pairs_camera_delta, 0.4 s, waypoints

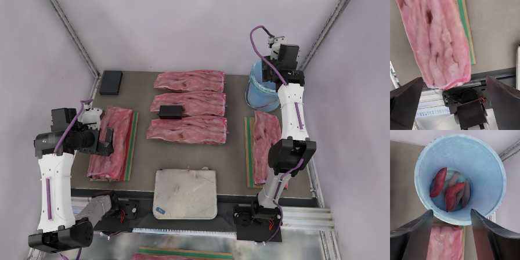R 331 -242 902, 12 -45 88, 98 -11 -19, 54. L -360 64 801, 10 -2 99, 98 18 -10, 91. Camera 968, 0 -47 -88

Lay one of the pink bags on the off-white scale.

R: position x=-94 y=+102 z=-79 rotation rx=-5.6 ry=+5.4 rz=-17.8 grip=-6 | L: position x=+0 y=+0 z=+0 rotation rx=-0.1 ry=-0.1 rz=+0.0
